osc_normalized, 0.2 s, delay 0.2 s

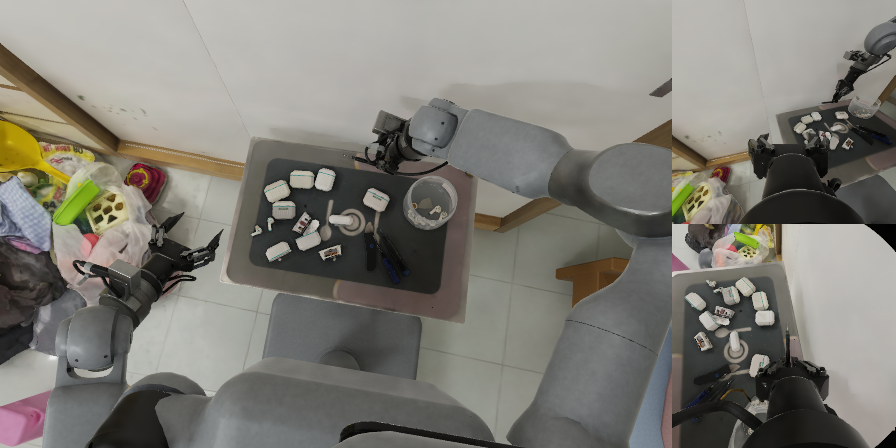R 530 -9 54, 8 27 -96, 99 -14 4, 13. L 294 336 189, 78 -19 -60, -24 -97 -1, 88. Camera 158 34 1023, 21 4 -98, 16 -99 0

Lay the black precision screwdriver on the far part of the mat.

[-0.006, 0.001, -0.084, 0.000, 0.000, 0.000, 1.00, 0.000, 0.000, 0.000, 0.000, 0.000, 0.000, -1.00]
